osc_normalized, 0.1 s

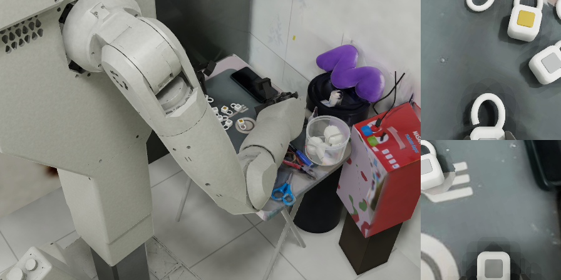R 567 -34 23, 21 61 -76, 95 -32 1, 29. L 497 160 22, 27 -51 -82, -89 -46 0, 18. Base. Head 0 63. Camera -492 -886 1381, 47 48 -74, 72 -70 0

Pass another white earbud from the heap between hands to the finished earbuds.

[-0.026, -0.029, 0.055, -0.005, -0.003, 0.000, 0.36, -0.010, -0.015, 0.069, -0.006, 0.000, -0.019, 0.69, 0.000, 0.000, 0.000, 0.000, 0.000]
